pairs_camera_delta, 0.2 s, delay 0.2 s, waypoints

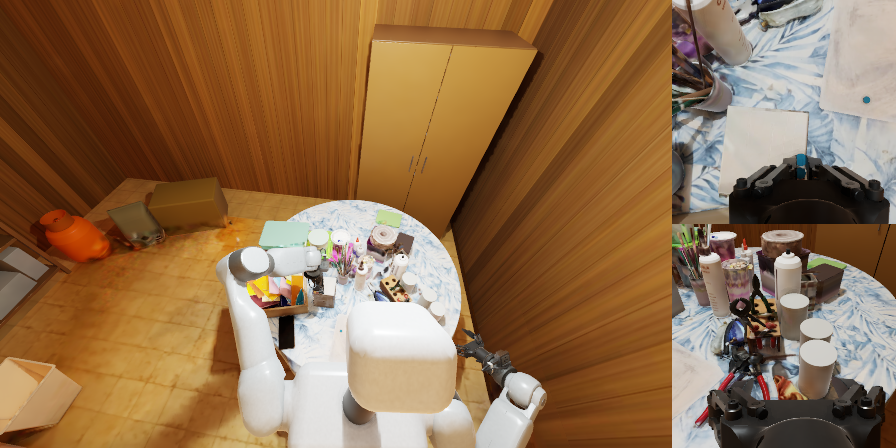R 501 465 1072, -30 -17 94, 93 -28 25, 89. L -64 332 1238, 19 66 73, -3 74 -67, 12. Camera 1308, 2 -67 -74

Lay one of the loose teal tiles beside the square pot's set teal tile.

L: position x=+1 y=+3 z=+4 rotation rx=+0.0 ry=+0.1 rz=+0.0 grip=-12
